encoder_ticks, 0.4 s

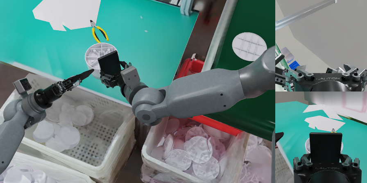R joints -147 -61 90 103 107 13 50, 626 9 107, 84 26 -47, 29 -96 0, 76. L joints 9 -49 39 -60 -104 27 80, 536 82 233, 7 -89 45, -60 32 74, 100. Camera 109 27 865, 46 -11 -88, -23 -97 0
373,1351,3070,3225,3265,2194,2612,76,2154,1493,2491,1362,862,2350,2958,100

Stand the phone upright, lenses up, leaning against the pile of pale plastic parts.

367,1346,3069,3214,3262,2196,2604,55,2154,1493,2491,1362,862,2350,2958,101
